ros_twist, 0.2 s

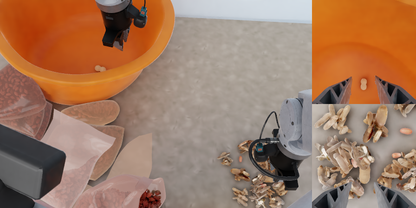R 424 -289 48, 0 0 -100, 91 42 0, 27. L 554 180 170, 12 0 -99, -99 -11 -12, 28. Camera 1 -166 856, 51 23 -83, 41 -91 0

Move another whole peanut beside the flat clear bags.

right_twist: {linear: {x: 0.000, y: 0.000, z: 0.000}, angular: {x: 0.00, y: 0.00, z: 0.00}}
right_gripper: {position: 0.027}
left_twist: {linear: {x: -0.150, y: -0.257, z: 0.388}, angular: {x: 0.06, y: -0.01, z: -0.03}}
left_gripper: {position: 0.029}
